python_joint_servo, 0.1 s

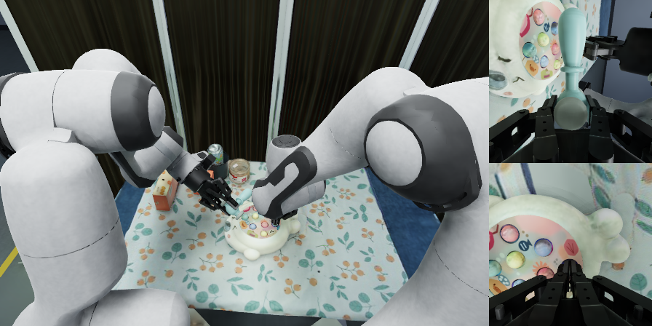R joints 19 10 6 -146 -4 156 -3, 411 -59 69, 0 -1 -100, -24 -97 1, 2. L joints 5 18 -2 -130 -49 99 8, 396 89 145, -42 -77 -47, -8 -49 87, 34. Camera -134 37 822, 73 1 -68, 3 -100 1
right.servo_j([0.327, 0.166, 0.102, -2.556, -0.066, 2.718, -0.057])
right.gripper.move(0.002)
left.servo_j([0.081, 0.322, -0.036, -2.264, -0.857, 1.736, 0.139])
left.gripper.move(0.034)

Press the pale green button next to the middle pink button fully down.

right.servo_j([0.321, 0.191, 0.107, -2.557, -0.045, 2.745, -0.067])
right.gripper.move(0.000)
left.servo_j([0.089, 0.297, -0.045, -2.284, -0.863, 1.737, 0.151])
left.gripper.move(0.000)
